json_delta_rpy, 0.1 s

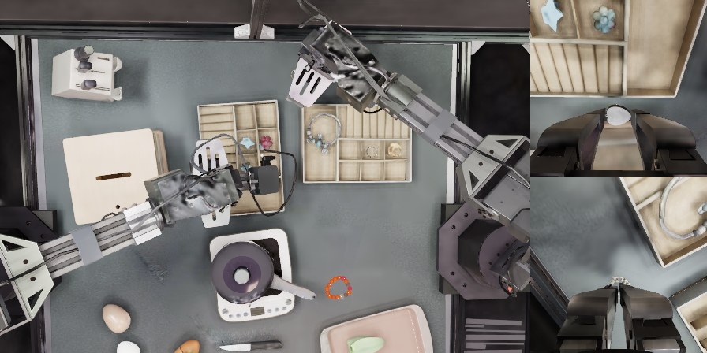R 345 -101 36, -4 -5 -100, -87 49 2, 0. L 146 97 53, -2 22 -97, -100 -8 1, 26. Camera 211 39 868, -7 -7 -99, -1 -100 7

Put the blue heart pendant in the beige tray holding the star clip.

{"right": {"position": {"x": -0.4, "y": 0.1, "z": 0.0}}, "left": {"position": {"x": 2.7, "y": -14.3, "z": 1.2}, "rotation": {"roll": -0.5, "pitch": -0.1, "yaw": -0.1}, "grip": 0.00}}
